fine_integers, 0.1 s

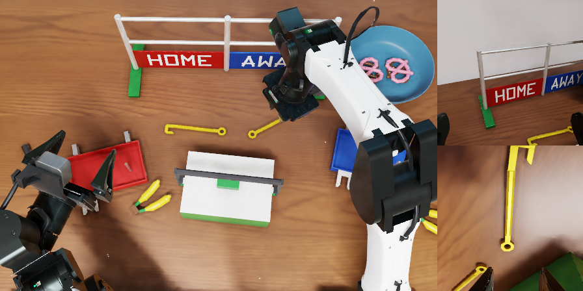R 388 -84 93, -5 15 -99, -85 -53 -3, 31. L 257 257 239, 93 -36 -3, -36 -93 0, 90. Camera 28 32 901, 33 1 -94, 1 -100 -1
38795,-8440,9269,-26524,14680,1781,3143,25682,25663,23920,20586,-3742,19892,9020

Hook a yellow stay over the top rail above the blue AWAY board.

39248,-7353,8280,-26312,15171,2000,3015,25683,25649,23944,20578,-3758,19902,9020
